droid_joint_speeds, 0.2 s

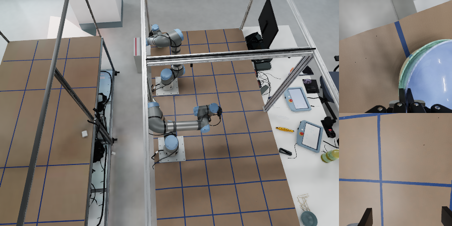R joints 95 -108 119 -103 -75 5, 344 -139 243, -1 26 -97, 0 -97 -26, 88. L joints 25 -101 -119 -41 81 -46, -61 911 94, 7 19 -98, 33 92 20, 4. Camera -41 -992 2051, 2 45 -89, 100 -7 -1

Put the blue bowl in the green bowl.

[0.00, 0.00, 0.00, 0.00, 0.00, 0.00, 0.00, 0.00, 0.00, -0.01, 0.01, 0.00, 0.00, 0.51]
